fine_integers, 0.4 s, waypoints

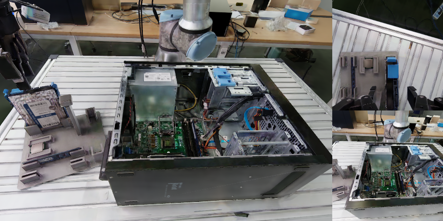R 383 -404 189, 3 0 -100, -96 -29 -3, 55. Camera 774 -112 468, -70 10 -71, 8 99 6
38334,-40418,18850,-25067,18692,-377,5467

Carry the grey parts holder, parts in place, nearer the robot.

39153,-37822,18748,-20193,23843,-132,5424
